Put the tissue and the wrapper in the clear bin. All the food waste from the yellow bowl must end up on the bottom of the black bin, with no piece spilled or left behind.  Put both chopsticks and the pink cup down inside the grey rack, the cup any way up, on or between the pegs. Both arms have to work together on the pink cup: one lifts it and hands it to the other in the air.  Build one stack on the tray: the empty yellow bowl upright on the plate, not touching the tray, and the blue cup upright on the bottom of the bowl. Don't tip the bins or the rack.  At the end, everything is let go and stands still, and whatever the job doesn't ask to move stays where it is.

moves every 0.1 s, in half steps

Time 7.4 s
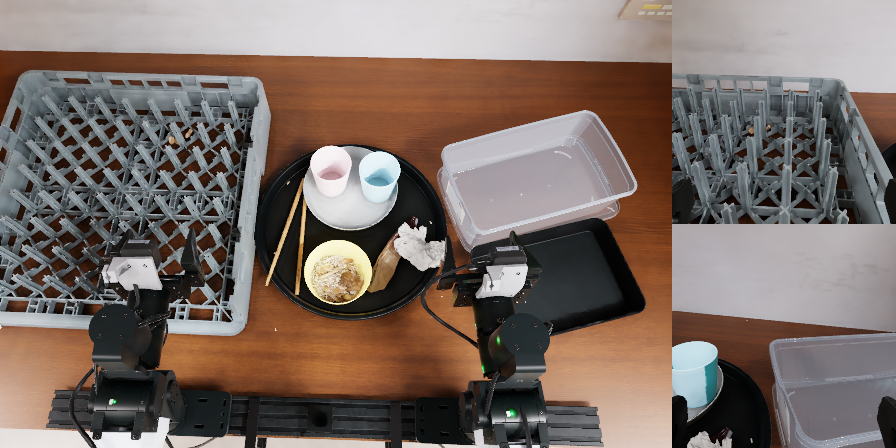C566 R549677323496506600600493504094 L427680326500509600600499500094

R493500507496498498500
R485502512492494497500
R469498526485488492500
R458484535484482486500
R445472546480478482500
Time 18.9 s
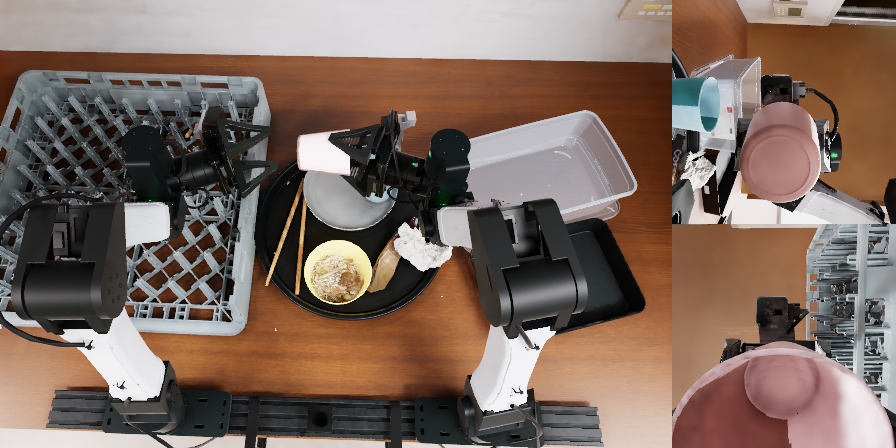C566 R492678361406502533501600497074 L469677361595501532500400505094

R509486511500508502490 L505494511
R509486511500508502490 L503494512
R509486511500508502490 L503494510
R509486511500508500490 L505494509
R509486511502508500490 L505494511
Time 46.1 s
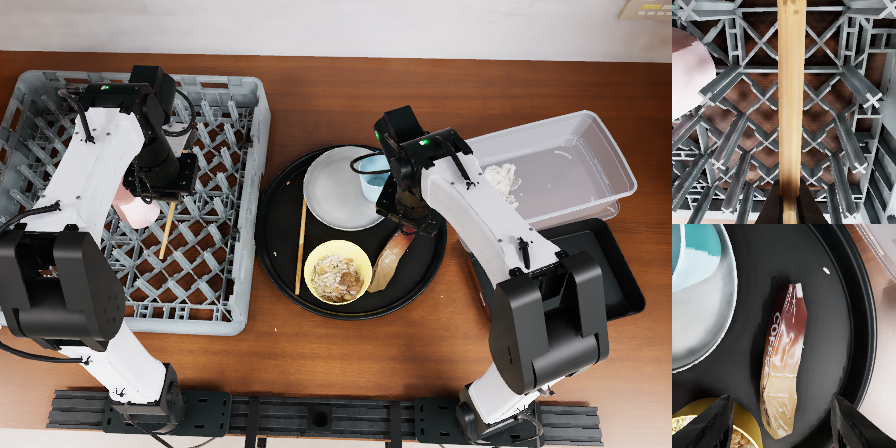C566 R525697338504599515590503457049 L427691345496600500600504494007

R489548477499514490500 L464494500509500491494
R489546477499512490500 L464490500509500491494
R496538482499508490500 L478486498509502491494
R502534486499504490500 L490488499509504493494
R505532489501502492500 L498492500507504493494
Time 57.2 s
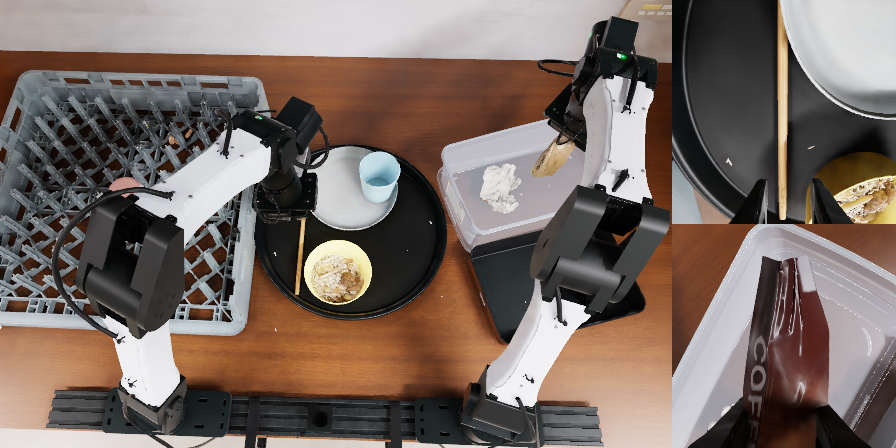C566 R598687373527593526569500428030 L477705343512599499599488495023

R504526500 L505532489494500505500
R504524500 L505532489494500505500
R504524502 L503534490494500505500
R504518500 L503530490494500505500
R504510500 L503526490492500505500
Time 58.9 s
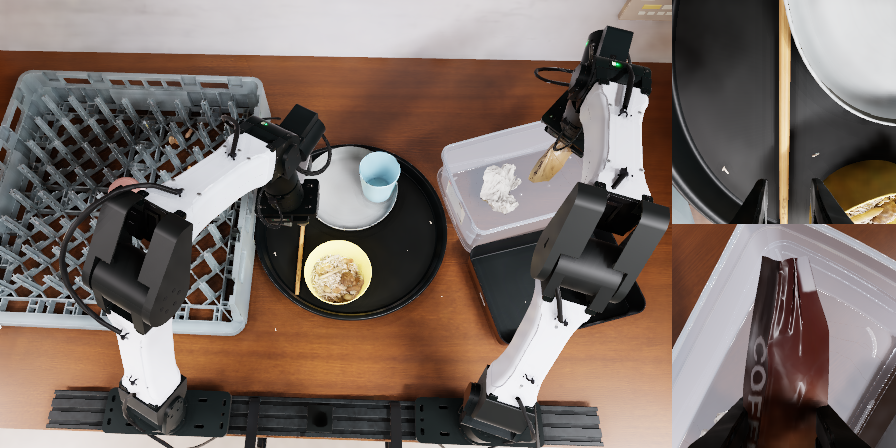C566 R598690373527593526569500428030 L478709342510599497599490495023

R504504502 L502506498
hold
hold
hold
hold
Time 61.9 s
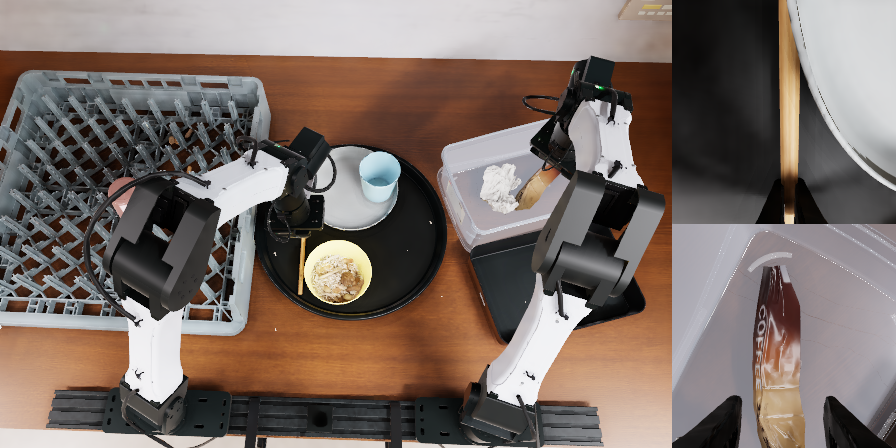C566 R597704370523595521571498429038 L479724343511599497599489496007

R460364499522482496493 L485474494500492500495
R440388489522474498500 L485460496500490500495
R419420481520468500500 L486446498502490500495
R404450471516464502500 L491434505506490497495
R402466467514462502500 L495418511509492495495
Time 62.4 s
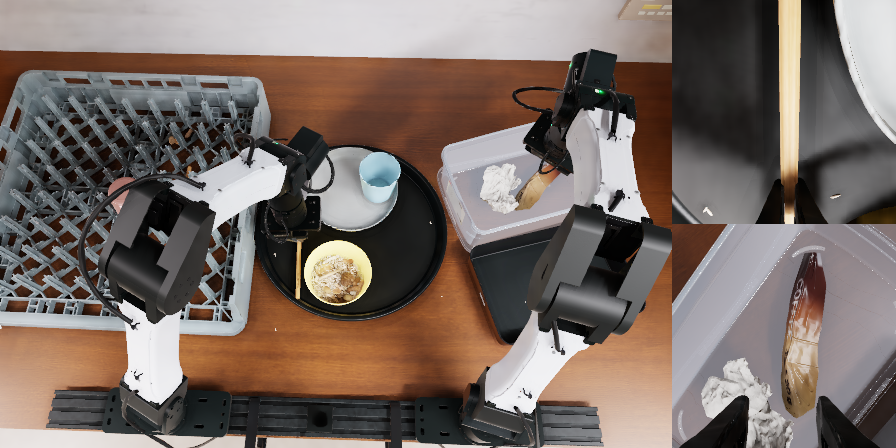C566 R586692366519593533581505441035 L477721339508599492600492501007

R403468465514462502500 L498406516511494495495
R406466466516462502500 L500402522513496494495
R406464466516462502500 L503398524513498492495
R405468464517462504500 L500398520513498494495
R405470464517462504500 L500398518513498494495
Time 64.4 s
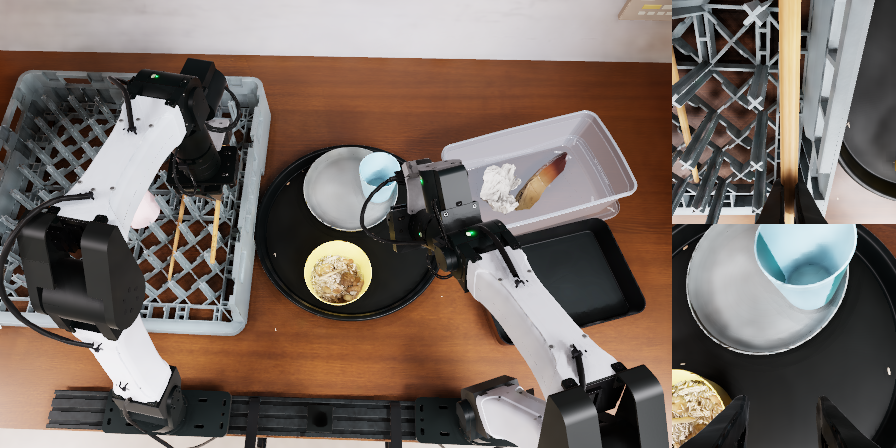C566 R519694337468579552594517531035 L444690346504600495600496500007

R423504458513468505500 L435492491507510505495
R435512463511474505500 L451502491507510505495
R448516468508478503500 L463506490504508504495
R459514472506482503500 L469504495506508503495
R469506479504486504500 L475498497506506501495
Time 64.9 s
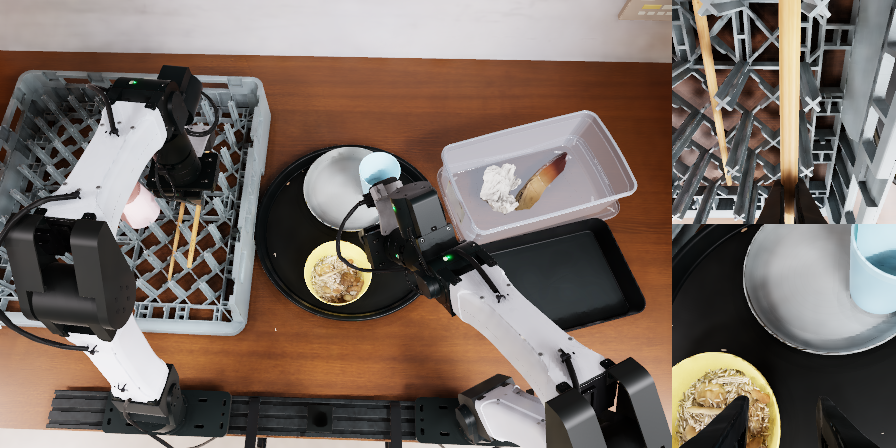C566 R509697333459575552588517545035 L437692345501600494600498497007

R480510484502490502500 L481498496506504501495
R487514487502494502500 L486500498506502501495
R488518487 L487500495506502501495
R488520487 L487500495506502501495
R489518489 L487500495506502501495
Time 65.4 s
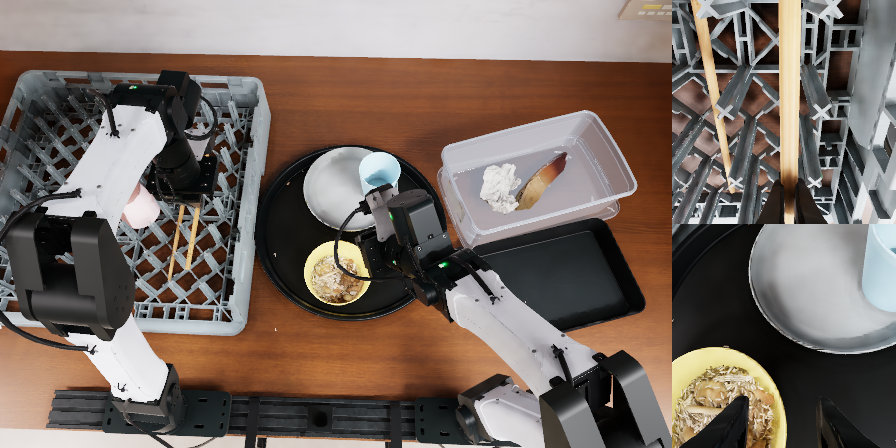C566 R507701332458574552586516547035 L436695345501600494600499496007

R491518491 L489500495506502501495
R491518491 L489498495506500501495
R493512491 L489494495506500501495
R493506491 L490492497506500501495
R491500491 L490488497506500501495
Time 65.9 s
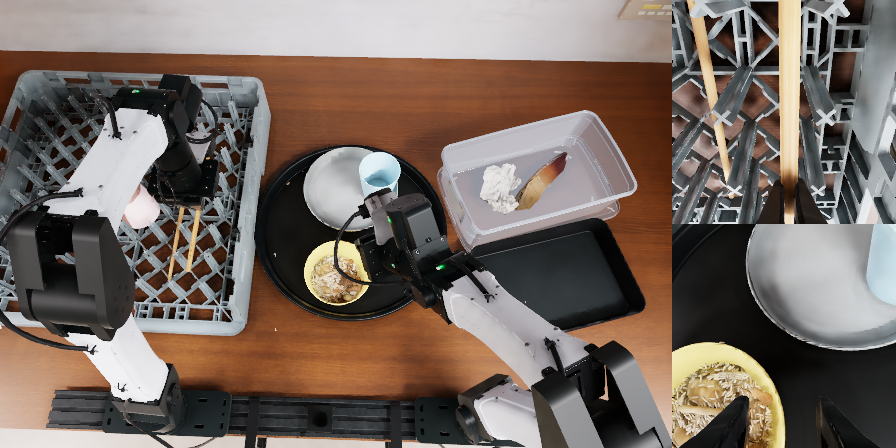C566 R507704331458575551586516548035 L436697344501600494600499495007

R491498491 L490488497506500499495
R491498491 L490488497506500499495
R493498493 L490488497506500499495
R493498493 L490488497506500499495
R493498493 L492488497506502499495
R493498493 L494488499506502499495
R493498493 L498490498
R493498493 L498494498
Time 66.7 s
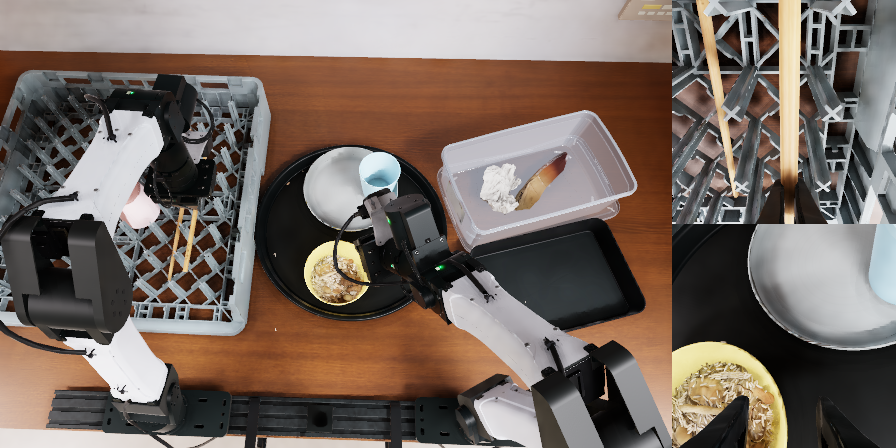C566 R506704331457575551586516548035 L435696344501600495600499495007

R493498495 L498496498
R496496496 L498494500
R498496498 L498494500
R498496498 L498494500
R498496498 L498494500
R498496498 L498494498
R500496500 L498494500
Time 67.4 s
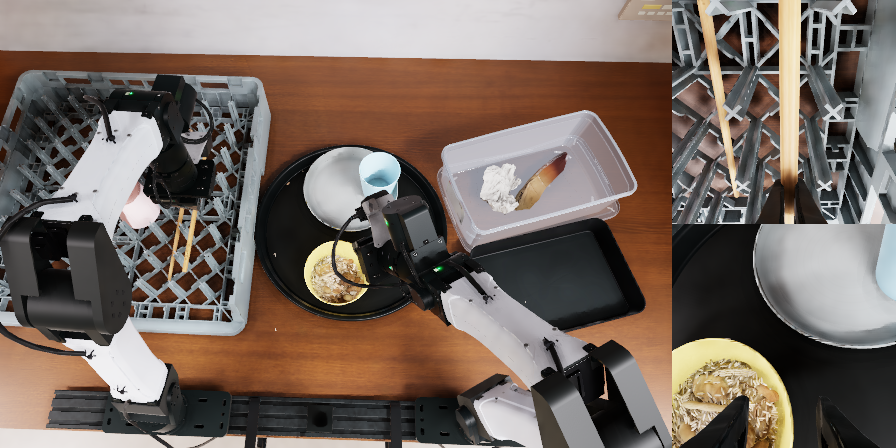C566 R506704330457575550586516549035 L435696344501600496600499495007

R500496500
R500494500
R500494502
R500494502
R500494502
R500494502
R500494502
R500494500
R500494502
R500494502
R500494500
R498502500
R496510500
R494532499 L500508500
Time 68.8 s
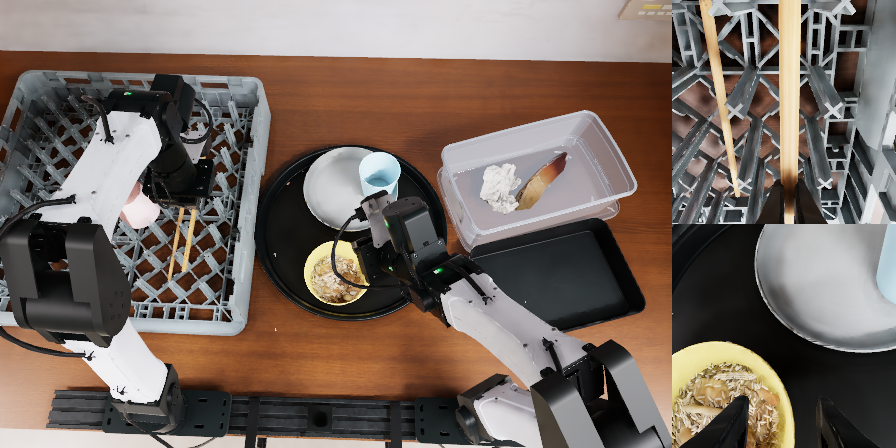C566 R505704331456573552585517549035 L434695344501600497600499495007

R494554497 L500514500
R497572492494500497500 L500532496
R503576492492500497500 L497544494
R503552494494500497500 L497562492
R505530493494500497500 L497574494
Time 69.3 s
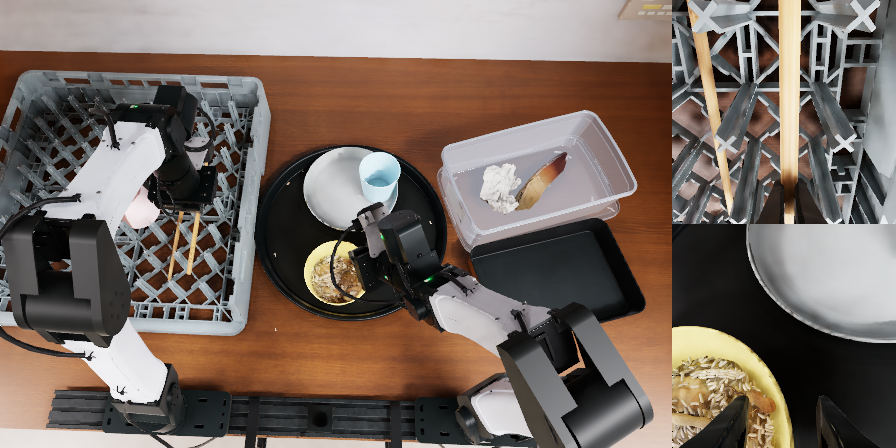C566 R504714330455573551585517550035 L434703345502600500600498495007

R504514498498502498466 L497574492494500503495
R502508500498502498466 L497570488492500503495
R504510498498502498488 L496554486488500503514
R504512496 L496540486486500502511
R504510498 L497530490490500501507
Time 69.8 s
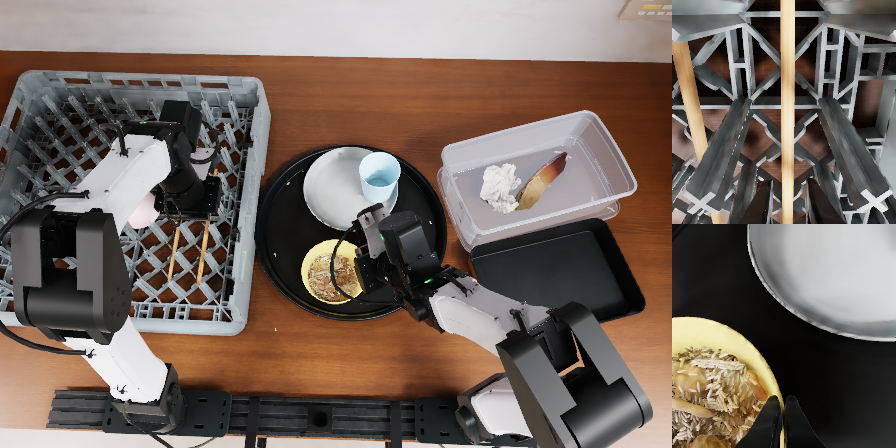C566 R504714330455573551585517550005 L434709345501600501600499495017

R504510498 L497526492490500501500
R502510498 L499526492490500501500
R502510498 L499524492490500501500
R502510498 L499524492490500501500
R502510498 L499524492490500501500
R502500498 L499518492490500501500
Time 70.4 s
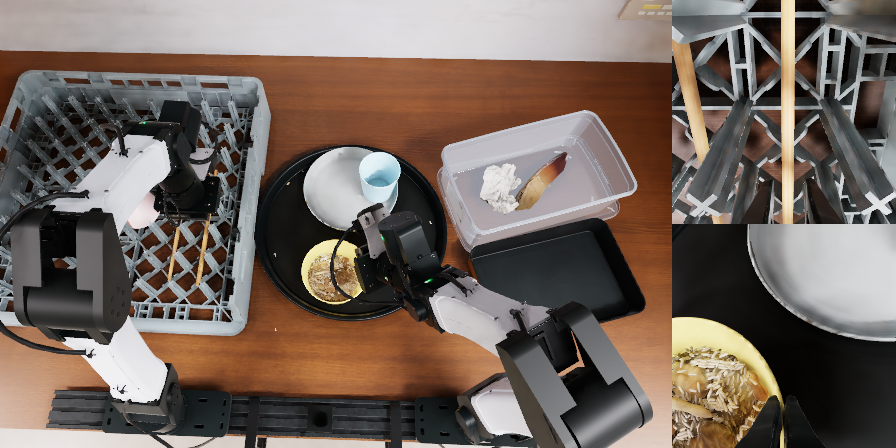C566 R504714330455573551585518550005 L434709345501600501600499495017

R502492498 L499510492490500501500
R502466498 L499486494492500501500
R500438502 L500466498
R509404509504500500496 L501436510
R513370523512500503496 L502412514
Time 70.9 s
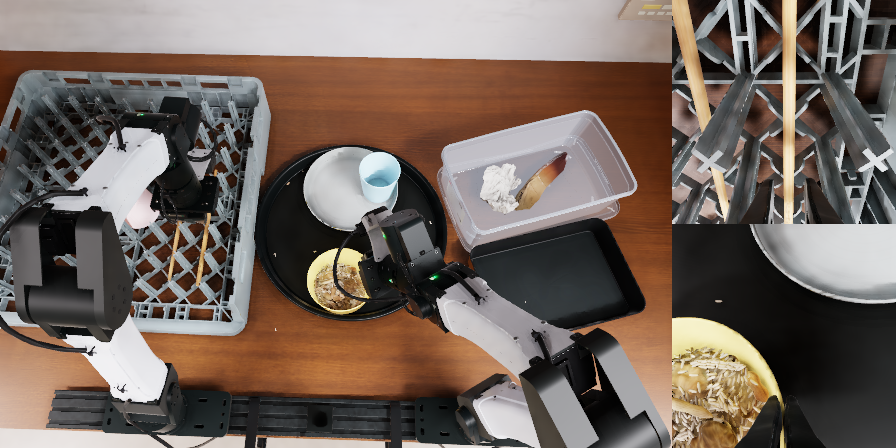C566 R507710325459579545586517548005 L434705342501600494600499495017

R533374526516500502496 L510404519508502499500
R553398524518500500496 L519404522512504499500
R564426513514496498496 L527406521514504498500
R567442507512494497496 L549430523516510496500
R567446507514492496496 L571452526518516496500
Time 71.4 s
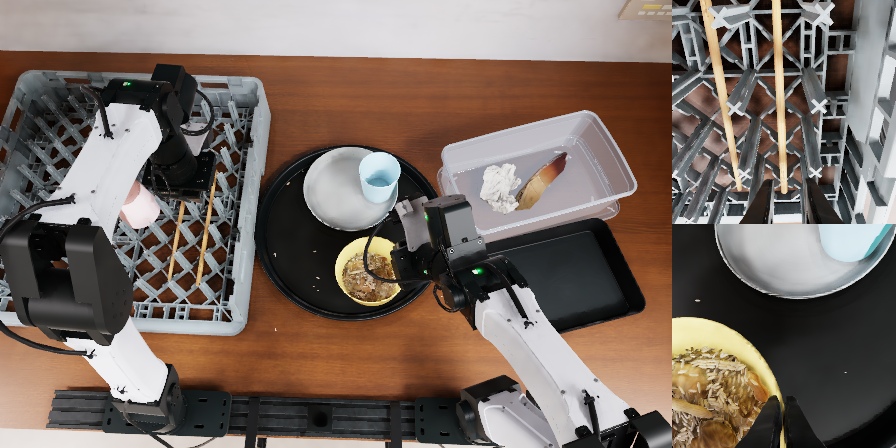C566 R521699325464580548588513545005 L437691346501600498600499491017

R569448506514490496496 L585466523515518494500
R543452509514488498496 L562474517511510495500
R543452509514486498496 L563478521511510495540
R553454506514488498496 L571484526513512492540
R569454504514490496496 L590486530515516492540
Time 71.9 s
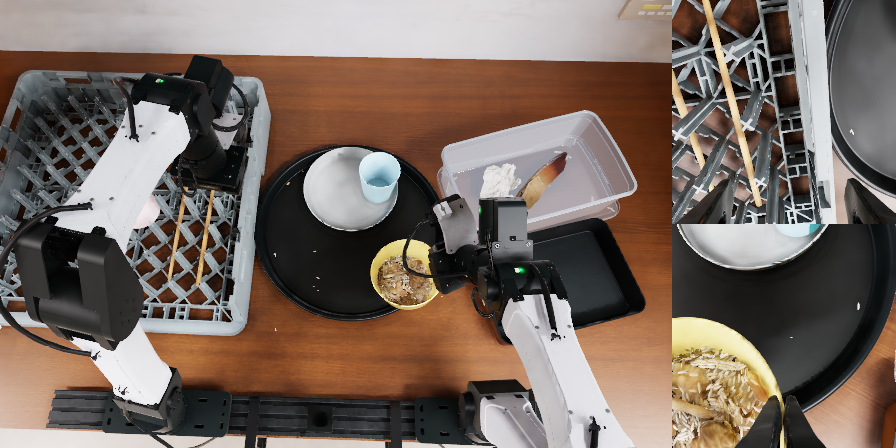C566 R536697323467582547589511544005 L449687349503600506598499480062

R543454509516488498497 L569492520509512493538
R544454511516486496497 L569498520505510493526
R555456510516486496496 L575502524507512493508
R574456510513488494496 L592502528509516491500
R548462513514486496496 L570502518505512493500
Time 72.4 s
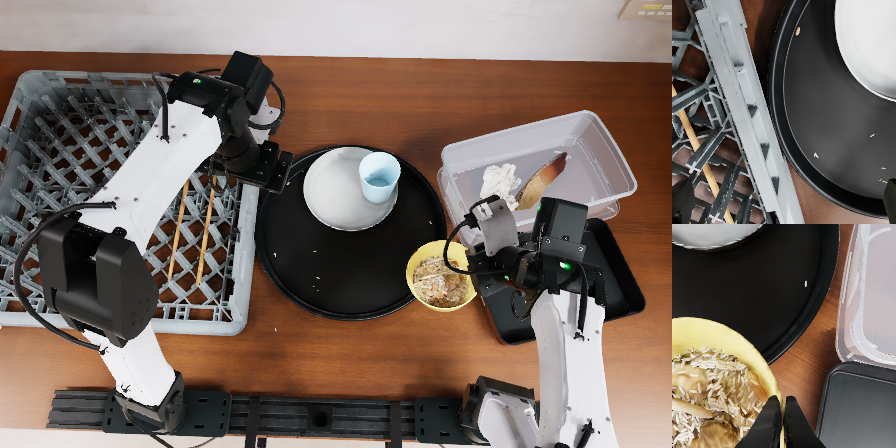C566 R550694322470582548589507544005 L462687352506599513595498469094

R548466513513484494496 L569500520505512493500
R560470511511486495496 L577498524507514493500
R578470511511490493497 L593498526511518491500
R554470514511488495497 L572502516507514493500
R554470514513486494497 L570502516505514493500
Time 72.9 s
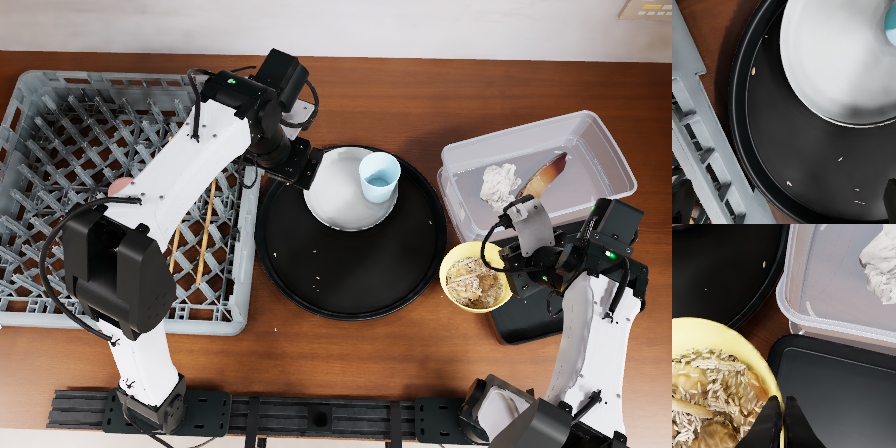C566 R562693321472583548589503546005 L474686356511598518592497461094

R564472515511488495496 L579500521507516493500
R582474517511490493497 L595500526509520493500
R558474516511490495497 L574504514506516495500
R558476516511490493496 L572504514506516495500
R566476517511492495497 L577502520508516495500
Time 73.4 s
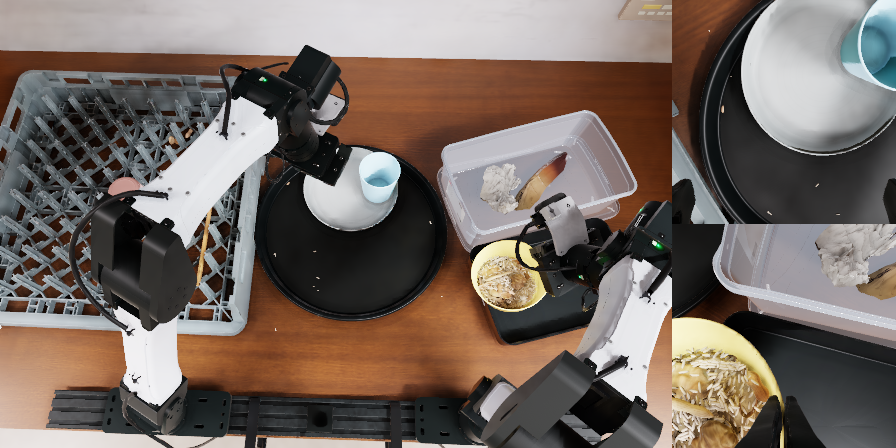C566 R576692322474583549588499548005 L487686360515596522588497452094

R587478518509494493496 L593500524511520493500
R562480515509494495497 L572504514508518495500
R562480517509492495497 L570506514508518497500
R570480518509492495497 L579502519509518495500
R589482520509494493497 L593504522511522495500
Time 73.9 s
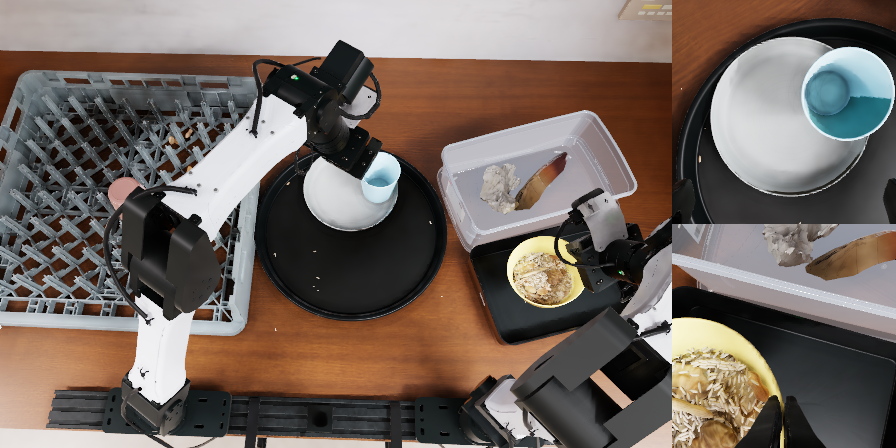C566 R591691323477584549587495549005 L500685364521594527582498443094

R562484515508496495497 L572508510506518497500
R558484516508496495497 L559522507506514497500
R558484516508496495497 L549530511506512497500
R564486513508496495497 L549536509504512498500
R558488512506496495497 L544542499500512502500
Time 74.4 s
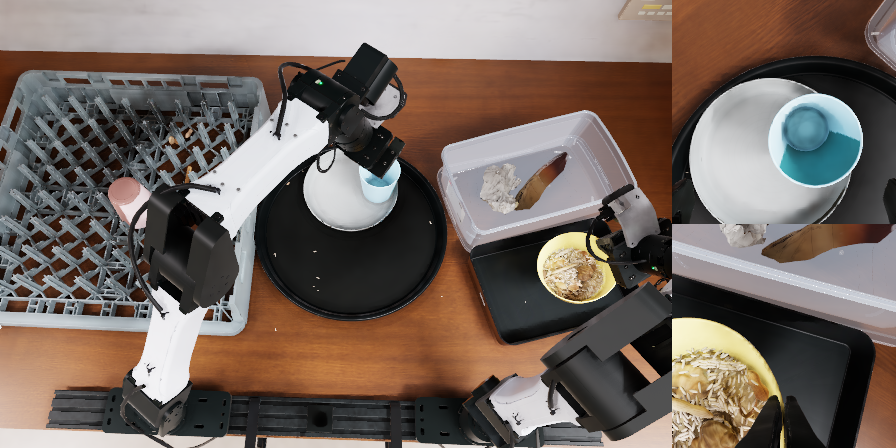C566 R602691325480584550586491550005 L509687367526592531578499437094

R544486511506498497497 L538538498498510502500
R537486510506498497497 L530534497500508500500
R533488506 L524530497
R533488506 L517532494
R531490507 L513536487494504505500
